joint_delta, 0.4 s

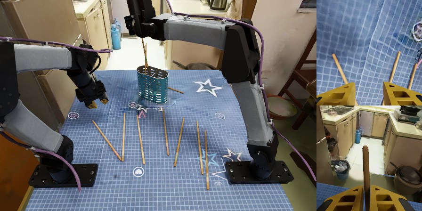R joints 51 120 115 -8 43 2, 458 80 351, 98 13 -17, 15 -98 13, 4. L joints -13 74 48 -46 5 -35, 255 239 103, 28 -14 -95, 33 -91 23, 26. Camera -319 21 582, 76 -2 -65, -2 -100 0

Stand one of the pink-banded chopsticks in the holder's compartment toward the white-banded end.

R499492500554501487496 L509573515411459409501
